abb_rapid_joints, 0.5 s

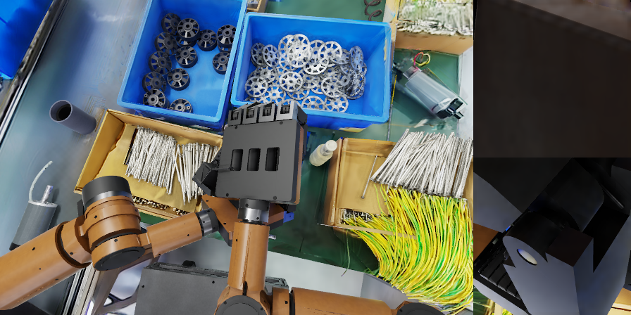R joints 153 -100 18 61 -33 -90 -115, 555 -132 263, 11 -22 -97, -81 55 -22, 58, tips -90 -70 152, -123 -147 148, -84 -148 151, -37 -90 43, -19 -109 35. L joints -141 -100 -58 49 -39 -28 -28, 561 -113 272, 92 9 39, 7 -100 4, 103, tips -94 62 158, -141 170 150, -119 193 147, -37 90 43, -18 109 35. Camera 414 -128 766, 22 9 -97, 11 -99 -7
T_ROB_R: MoveAbsJ [152.8,-100.0,18.3,61.4,-33.0,-89.9,-115.3], vmax, fine, tool0;
T_ROB_R: g_MoveTo 58.2;
T_ROB_R: Set_thumb [-90.1,-69.9,151.8];
T_ROB_R: Set_index [-123.4,-146.8,147.5];
T_ROB_R: Set_middle [-83.7,-148.3,150.5];
T_ROB_R: Set_ring [-37.2,-90.4,43.0];
T_ROB_R: Set_little [-18.9,-109.2,34.9];
T_ROB_L: MoveAbsJ [-140.7,-100.1,-57.7,48.6,-39.3,-28.2,-27.9], vmax, fine, tool0;
T_ROB_L: g_MoveTo 103.5;
T_ROB_L: Set_thumb [-93.6,62.1,158.2];
T_ROB_L: Set_index [-141.0,170.1,150.4];
T_ROB_L: Set_middle [-118.9,193.4,146.9];
T_ROB_L: Set_ring [-36.6,90.2,42.9];
T_ROB_L: Set_little [-18.2,109.0,35.4];

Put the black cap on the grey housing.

T_ROB_R: MoveAbsJ [152.7,-99.8,18.3,61.5,-32.9,-89.9,-115.3], vmax, fine, tool0;
T_ROB_R: g_MoveTo 56.4;
T_ROB_R: Set_thumb [-90.1,-68.8,152.7];
T_ROB_R: Set_index [-122.3,-145.7,148.4];
T_ROB_R: Set_middle [-84.2,-148.7,150.0];
T_ROB_R: Set_ring [-37.8,-90.8,42.2];
T_ROB_R: Set_little [-19.3,-109.4,34.2];
T_ROB_L: MoveAbsJ [-140.8,-100.2,-57.6,48.1,-39.3,-27.8,-27.5], vmax, fine, tool0;
T_ROB_L: g_MoveTo 54.9;
T_ROB_L: Set_thumb [-93.9,73.0,149.9];
T_ROB_L: Set_index [-125.2,150.3,148.3];
T_ROB_L: Set_middle [-80.6,145.4,150.8];
T_ROB_L: Set_ring [-36.9,90.5,42.6];
T_ROB_L: Set_little [-18.0,109.0,35.8];
